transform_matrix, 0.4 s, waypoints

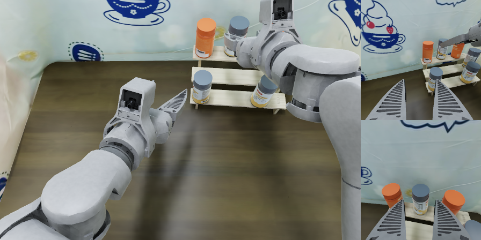R 678 -73 228, 83 8 -56, 9 -100 0, 75. L 528 117 207, 82 -26 -50, -31 -95 0, 72. Camera 227 78 663, 44 2 -90, 0 -100 -2
right matrix: 0.557 0.091 0.826 0.678 0.051 -0.996 0.076 -0.073 0.829 -0.001 -0.559 0.228; gripper: 0.075
left matrix: 0.478 -0.305 0.824 0.528 -0.157 -0.952 -0.262 0.117 0.864 -0.004 -0.503 0.207; gripper: 0.072

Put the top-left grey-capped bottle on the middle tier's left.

right matrix: 0.557 0.090 0.826 0.722 0.048 -0.996 0.077 -0.071 0.829 -0.003 -0.559 0.195; gripper: 0.076
left matrix: 0.479 -0.305 0.823 0.528 -0.157 -0.952 -0.262 0.117 0.864 -0.004 -0.504 0.207
